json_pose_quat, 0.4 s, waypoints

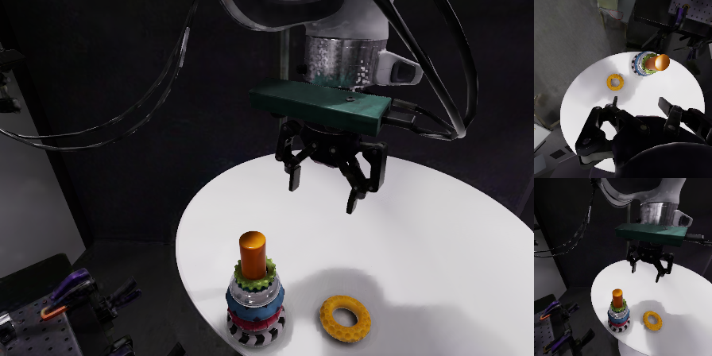R 492 -284 243, -4 4 -100, -19 98 5, 88. Camera 190 -491 481, 60 64 -49, 72 -69 -2
{"arm": {"position": [0.492, -0.284, 0.243], "rotation": [0.019, 0.097, -0.995, -0.021], "gripper": 0.088}}

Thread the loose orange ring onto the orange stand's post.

{"arm": {"position": [0.537, -0.329, 0.083], "rotation": [-0.002, 0.157, -0.988, 0.000]}}
